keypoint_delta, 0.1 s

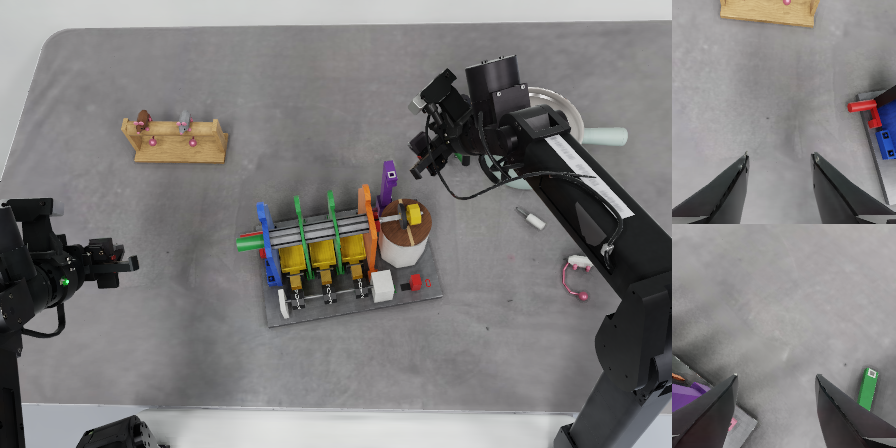R 115 704 463, -44 77 47, 70 -3 71, 44. L -325 652 259, 10 80 59, 99 -12 0, 33. Camera 866, -3 91 41, 100 3 0

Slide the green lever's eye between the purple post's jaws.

R492484509521505528546500512 L500500500504499500495500500
